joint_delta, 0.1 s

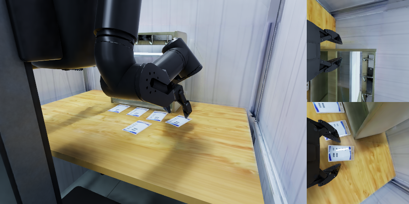R joints 14 -1 -13 -128 -61 80 -57, 326 -262 25, 38 -13 -91, -32 -95 0, 87. L joints 41 16 -13 -141 5 9 21, 387 176 246, 99 -2 -12, -2 -100 1, 55. Camera -373 -448 329, 87 39 -31, 41 -91 0

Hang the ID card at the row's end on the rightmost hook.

R503494506505505491506501 L500500500500500500500499
